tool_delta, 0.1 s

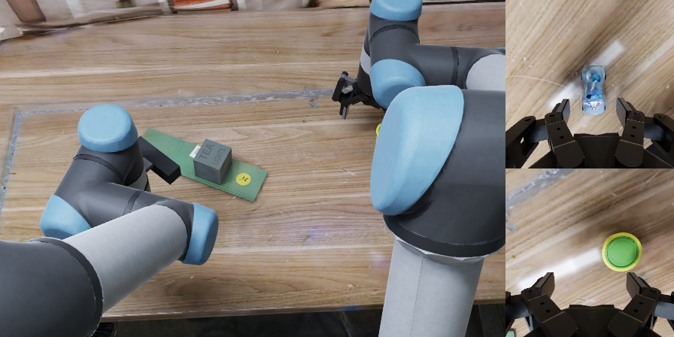R 220 935 750, 0 100 0, 92 0 -39, 85. L -198 961 528, 0 100 0, 75 0 -66, 56. Camera 1009, 0 82 57, 100 0 0

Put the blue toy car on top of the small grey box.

R500500500500500500501 L510501526500500500501
